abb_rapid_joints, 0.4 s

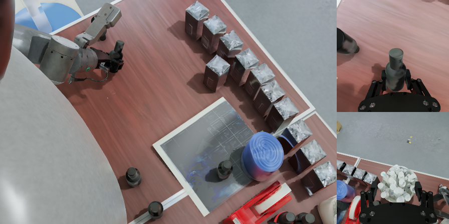R joints -1 8 26 -115 -26 52 61, 467 -327 315, 79 23 -57, 27 -96 -2, 69. L joints 25 48 28 -108 -72 6 51, 280 337 56, 51 24 -82, 42 -91 0, 32. Camera 125 -184 974, 20 32 -93, 85 -53 0
T_ROB_R: MoveAbsJ [-0.9,8.3,26.0,-115.4,-25.8,51.8,61.4], vmax, fine, tool0;
T_ROB_R: g_MoveTo 69.4;
T_ROB_L: MoveAbsJ [24.9,47.5,27.8,-107.6,-72.3,6.0,50.7], vmax, fine, tool0;
T_ROB_L: g_MoveTo 32.3;

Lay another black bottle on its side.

T_ROB_L: MoveAbsJ [17.4,50.5,24.0,-105.6,-88.3,28.5,50.1], vmax, fine, tool0;
T_ROB_L: g_MoveTo 0.0;
